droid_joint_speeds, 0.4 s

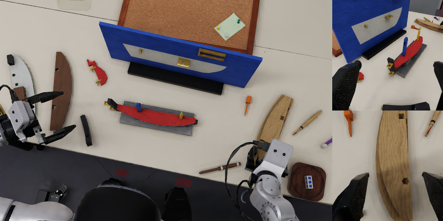R joints 5 -88 20 -27 99 7 -35, 261 -280 52, 70 -13 -70, -19 -98 0, 63. L joints -31 104 -81 -3 -93 -53 -52, 245 216 161, 59 -78 -20, -80 -60 0, 81. Camera 82 -54 940, 26 5 -96, 20 -98 0

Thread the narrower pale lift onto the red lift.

[-0.27, 0.21, 0.14, 0.20, -0.10, 0.17, 0.02, 0.23, 0.00, 0.00, 0.00, 0.00, -0.01, 0.00, 0.00, 0.00]
